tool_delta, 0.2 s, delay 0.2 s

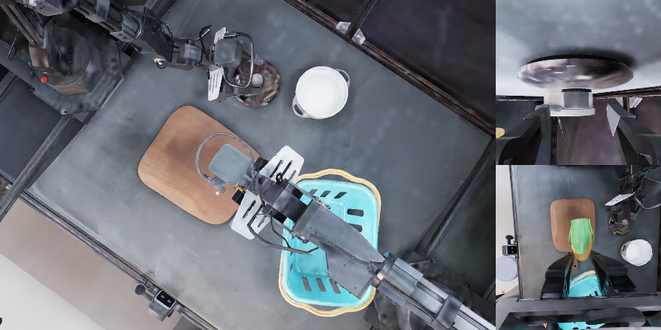R -5 695 32, -39 87 29, 57 -2 82, 27. L 17 864 272, 87 49 -9, 10 0 99, 62. Camera 912, 0 100 8, 100 0 0

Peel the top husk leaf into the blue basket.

R500500500500500500496 L451450428510486507502
